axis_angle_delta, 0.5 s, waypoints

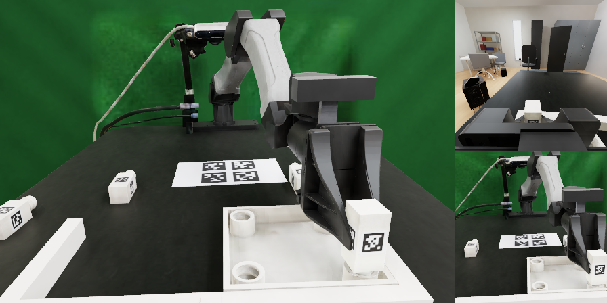R 696 121 61, 100 5 -2, 5 -100 1, 27. Camera 982 -15 251, -95 2 -31, 3 100 -3

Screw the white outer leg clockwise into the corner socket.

position: 0.5 -0.4 -1.0; rotation: 0.01 0.01 -1.00 26.9; gripper: 1.4
